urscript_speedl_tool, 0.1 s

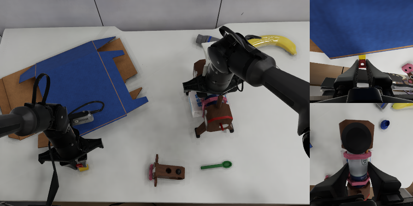R 114 710 335, -1 100 8, 99 -1 15, 49. L -251 808 171, 6 96 -27, 97 1 25, 20. Camera 851, -5 92 40, 100 5 0

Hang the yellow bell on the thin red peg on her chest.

speedl(in_tool([0.000, 0.000, 0.000, 0.00, 0.00, 0.00]), a=5) # right
rq_move(243) # right
speedl(in_tool([0.009, 0.009, -0.033, -0.04, 0.01, 0.01]), a=5) # left
rq_move(219) # left
